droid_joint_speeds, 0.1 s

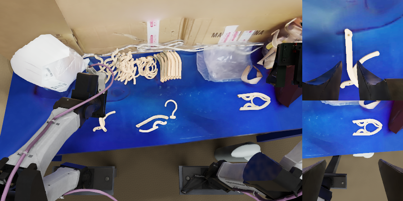R joints -33 91 111 -87 -16 -31, 270 -372 298, 46 3 -89, 3 -100 -2, 87. L joints -11 79 38 -27 -1 -4, 250 182 35, 38 -5 -92, -12 -99 1, 24. Camera 56 -13 811, 28 0 -96, 0 -100 0

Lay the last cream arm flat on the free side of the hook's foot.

[0.00, 0.00, 0.00, 0.00, 0.00, 0.00, 0.00, -0.01, -0.03, 0.00, -0.02, 0.00, -0.01, 0.73]
